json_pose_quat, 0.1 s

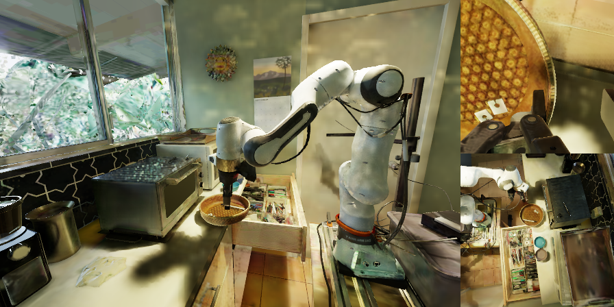R 473 136 138, 13 -18 -98, -28 94 -21, 43. Camera 202 768 495, 36 -91 -21, -93 -36 -4
{"arm": {"position": [0.473, 0.136, 0.138], "rotation": [0.050, -0.147, 0.983, -0.097], "gripper": 0.043}}

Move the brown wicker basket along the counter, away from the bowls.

{"arm": {"position": [0.485, 0.129, 0.104], "rotation": [0.032, -0.220, 0.966, -0.130], "gripper": 0.044}}
